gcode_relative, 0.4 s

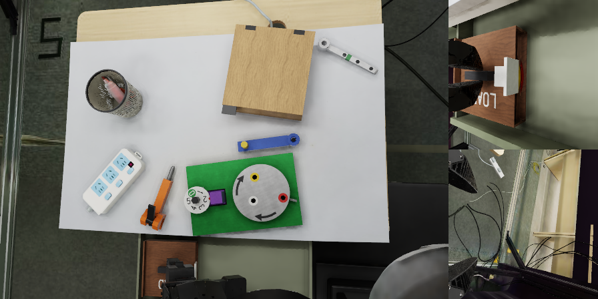R 486 -335 195, 79 22 -57, 27 -96 0, 92. L -67 500 -35, -1 45 -89, -100 -1 0, 14. Camera 147 216 865, 10 17 -98, 3 -99 -17

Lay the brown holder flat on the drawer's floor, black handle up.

T2 G91 G1 X0.0 Y-0.3 Z-7.2 A0.0 B0.0 C0.0 S0.0
